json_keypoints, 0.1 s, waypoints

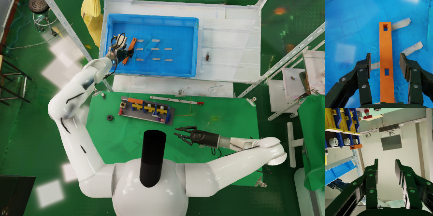R 246 -134 239, 27 92 -28, -93 32 18, 27. L 750 150 325, 74 -25 -63, -38 -92 -8, 46. Camera 40 -42 1347, 30 -1 -95, -1 -100 1
{"right": {"points": [213.8, -244.5, 272.2, 267.6, -141.2, 234.8, 224.1, -126.1, 243.1]}, "left": {"points": [661.8, 179.9, 400.6, 737.5, 119.4, 322.5, 762.7, 180.0, 327.7]}}

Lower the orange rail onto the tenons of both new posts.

{"right": {"points": [213.8, -244.4, 272.5, 268.0, -141.3, 235.1, 224.0, -126.0, 243.5]}, "left": {"points": [667.9, 177.6, 387.8, 743.5, 116.6, 309.9, 768.7, 177.4, 314.7]}}
